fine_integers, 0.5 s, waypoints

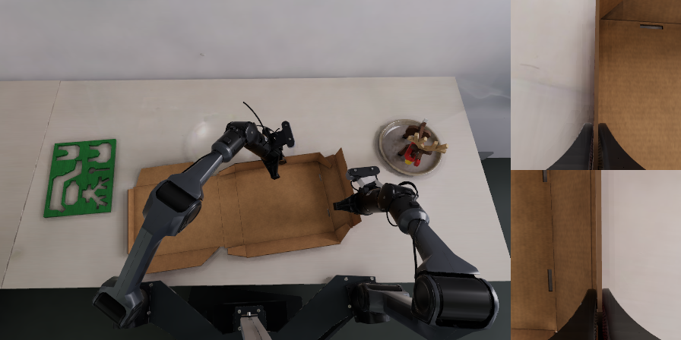R 249 -296 68, 21 12 -97, 12 -99 -9, 2. L 403 -104 37, 0 -53 -85, -99 -12 7, 3. Camera 7 -11 956, 37 -1 -93, -2 -100 0
24910,-29629,6845,-30133,-1662,-3282,240,40334,-10395,3693,20233,-17506,5072,251

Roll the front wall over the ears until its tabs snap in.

24836,-29404,5733,-32326,-1908,-3713,0,40448,-10224,3594,20311,-17550,5131,0
